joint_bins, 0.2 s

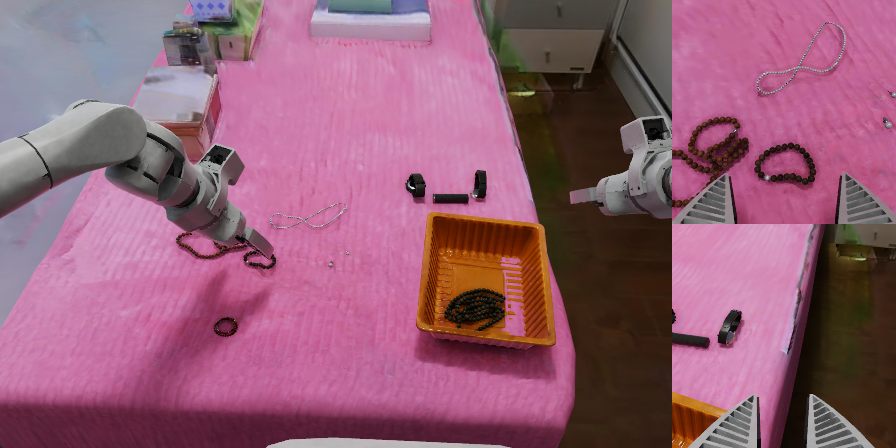R joints 26 -74 -75 -96 97 -45 -15, 712 -358 153, 70 12 -71, 18 -98 1, 35. L joints -41 58 95 -91 -105 56 17, 652 225 79, 43 -19 -88, -40 -92 0, 81. Camera -57 21 805, 72 5 -69, 5 -100 -2

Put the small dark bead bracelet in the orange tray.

128 128 128 128 128 128 128 80 130 125 129 133 135 126 121 158
